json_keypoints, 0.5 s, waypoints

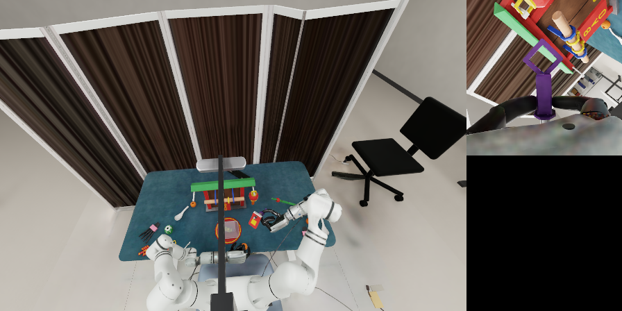R 317 -169 351, 75 65 -11, -55 53 -65, 15, tips 2 106 105, -9 119 135, -14 82 80, -29 82 69, -48 84 66. L 243 -54 95, 71 -31 -64, -38 -93 3, 71, tips -2 81 126, 12 142 140, 14 82 76, 29 81 63, 47 85 58. Camera -106 -20 1255, 69 -2 -73, -7 -100 -4
{"right": {"points": [226.6, -247.2, 364.6, 326.6, -178.6, 362.3, 307.4, -160.2, 339.8], "thumb": [2.4, 105.7, 105.3], "index": [-9.2, 119.1, 135.0], "middle": [-13.6, 82.2, 79.8], "ring": [-29.1, 81.9, 68.7], "little": [-48.3, 84.2, 66.1]}, "left": {"points": [158.0, -17.4, 171.1, 225.7, -96.5, 96.2, 259.9, -12.4, 93.4], "thumb": [-1.7, 81.3, 126.1], "index": [11.9, 142.0, 140.2], "middle": [13.9, 82.4, 75.7], "ring": [28.8, 81.4, 63.5], "little": [46.8, 85.2, 58.1]}}

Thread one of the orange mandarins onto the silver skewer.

{"right": {"points": [227.2, -247.1, 364.4, 323.3, -174.8, 357.5, 312.3, -164.2, 344.6], "thumb": [2.4, 105.5, 105.8], "index": [-9.2, 118.7, 134.9]}, "left": {"points": [155.7, -28.0, 141.6, 225.3, -108.0, 67.4, 260.5, -17.7, 66.2], "thumb": [-1.8, 81.6, 125.9], "index": [11.9, 141.7, 140.2], "middle": [13.9, 82.4, 75.6]}}
